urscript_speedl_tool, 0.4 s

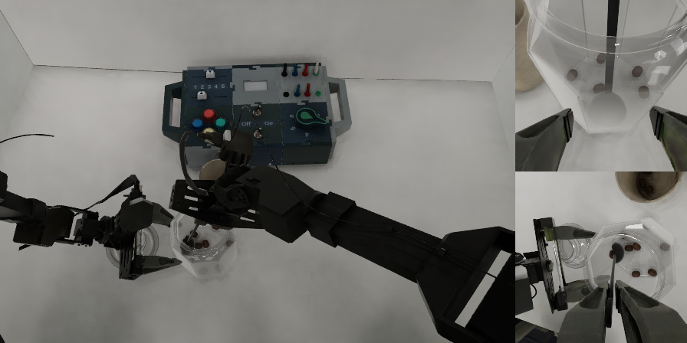R -88 692 283, -41 90 17, 91 42 -3, 2. L -154 813 281, 80 59 5, 8 -3 -100, 66. Camera 869, 0 88 47, 100 0 0

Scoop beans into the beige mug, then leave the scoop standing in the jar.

speedl(in_tool([0.027, 0.067, -0.054, 0.60, -0.23, 0.01]), a=5) # right
rq_move(255) # right
speedl(in_tool([0.000, 0.000, 0.000, 0.00, 0.00, 0.00]), a=5) # left
rq_move(0) # left
